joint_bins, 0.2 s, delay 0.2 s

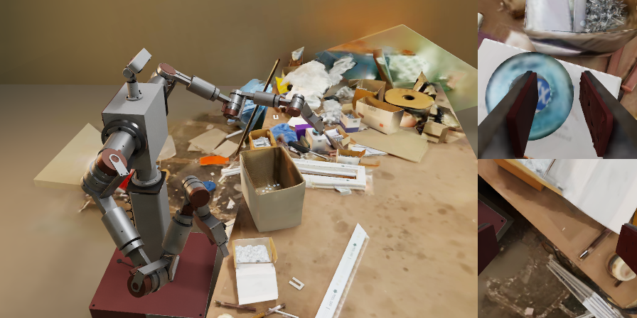R joints 140 -55 -97 -117 56 138 -9, 399 -423 176, 29 1 -96, 63 -76 18, 84. L joints -148 -79 129 -40 -10 67 -52, 822 566 111, 47 33 -82, 54 -84 -3, 29. Camera 584 -1497 1311, -9 82 -56, 99 10 0

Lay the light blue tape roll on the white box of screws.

128 128 128 128 128 128 128 255 130 133 127 102 127 149 127 90
